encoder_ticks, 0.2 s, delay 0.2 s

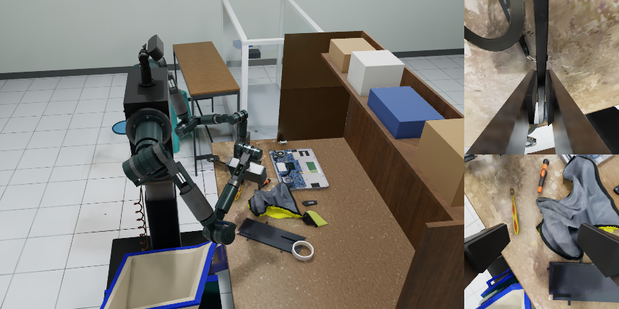R joints -60 73 52 -113 39 98 -4, 403 -110 131, 23 34 -91, 83 -56 -1, 80. L joints -106 -96 138 -100 -11 114 -28, 404 163 41, -3 -3 -100, -41 -91 4, 8. Camera 112 -1552 1294, 12 82 -56, 99 -14 0
1361,2878,2635,762,2489,3167,2006,80,842,957,3617,915,1920,3346,1725,8

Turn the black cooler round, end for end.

1361,2878,2635,762,2489,3167,2006,80,880,944,3552,877,1970,3347,1463,0
